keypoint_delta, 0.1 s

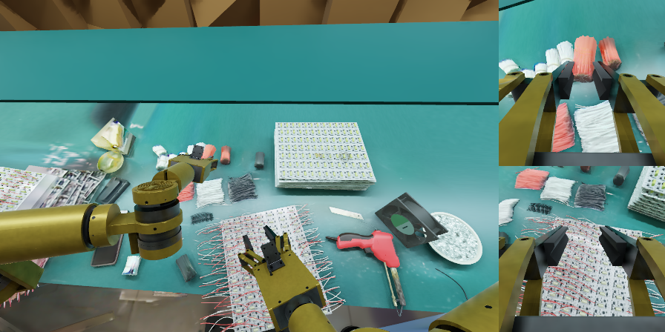R -4 516 118, -26 74 61, 92 0 39, 44. L -172 543 378, -5 74 67, 97 20 -15, 26. Camera 626, -4 84 53, 100 4 0

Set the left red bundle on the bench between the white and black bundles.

R498499499495501499503501502 L500500493487497503513503499
